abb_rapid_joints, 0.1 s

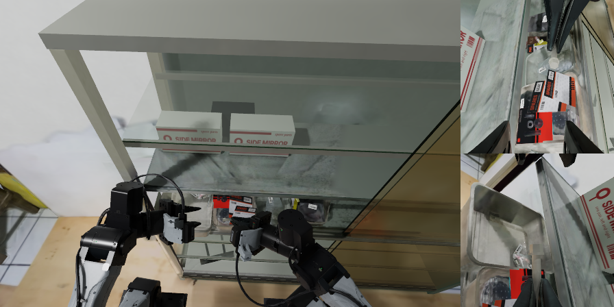R joints 39 35 39 -23 -19 -59, 173 -22 261, 49 81 -31, 65 -10 76, 6. L joints -6 42 59 -58 49 79, 166 86 295, 41 -80 -43, -76 -5 -64, 36. Camera -123 -14 877, 66 2 -75, 5 -100 1
T_ROB_R: MoveAbsJ [38.6,35.3,38.8,-22.8,-19.1,-59.4], vmax, fine, tool0;
T_ROB_R: g_MoveTo 5.6;
T_ROB_L: MoveAbsJ [-5.6,42.0,58.8,-57.9,49.2,78.9], vmax, fine, tool0;
T_ROB_L: g_MoveTo 36.5;

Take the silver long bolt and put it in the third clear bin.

T_ROB_R: MoveAbsJ [38.5,35.7,39.5,-20.6,-21.5,-59.5], vmax, fine, tool0;
T_ROB_R: g_MoveTo 0.0;
T_ROB_L: MoveAbsJ [-11.9,43.1,57.3,-52.0,46.1,77.5], vmax, fine, tool0;
T_ROB_L: g_MoveTo 36.0;
